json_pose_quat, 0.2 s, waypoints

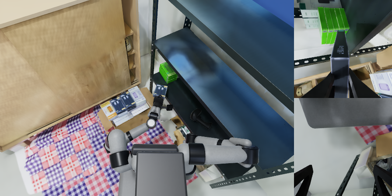R 77 -225 441, -43 -1 -90, 89 -15 -43, 89. L 506 -53 504, 90 -24 -36, -34 9 -93, 17. Camera -174 29 1640, 51 1 -86, 3 -100 1
{"right": {"position": [0.077, -0.225, 0.441], "rotation": [0.140, -0.738, -0.638, 0.172], "gripper": 0.089}, "left": {"position": [0.506, -0.053, 0.504], "rotation": [0.347, -0.503, 0.652, -0.450], "gripper": 0.017}}

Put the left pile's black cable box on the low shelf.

{"right": {"rotation": [0.144, -0.737, -0.638, 0.173]}, "left": {"position": [0.531, -0.118, 0.506], "rotation": [0.324, -0.475, 0.675, -0.462], "gripper": 0.011}}
